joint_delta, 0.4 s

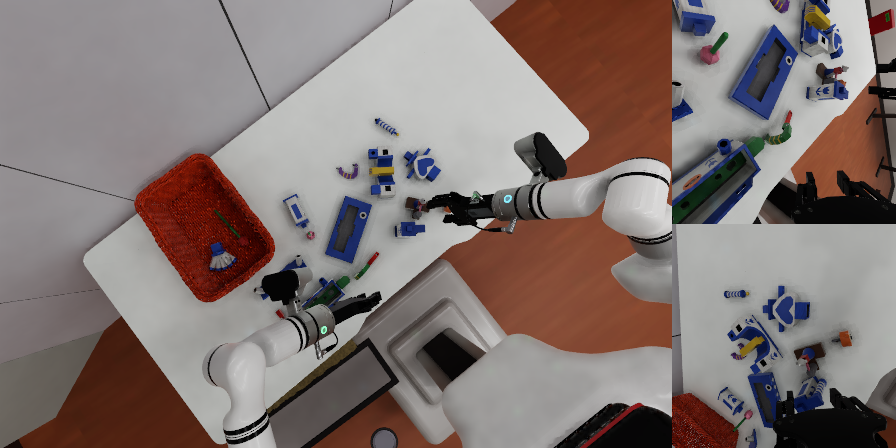R joints 11 113 91 118 43 -99 274, 317 -153 125, 33 36 -87, -85 -29 -44, 49. L joints -34 -92 -76 -68 -93 91 181, 269 82 115, -25 -63 -73, -30 -67 68, 32. Camera 381 80 825, 8 -6 -100, -61 -79 0

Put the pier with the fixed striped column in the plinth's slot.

R443523497489517558608499 L499499500501501500500501
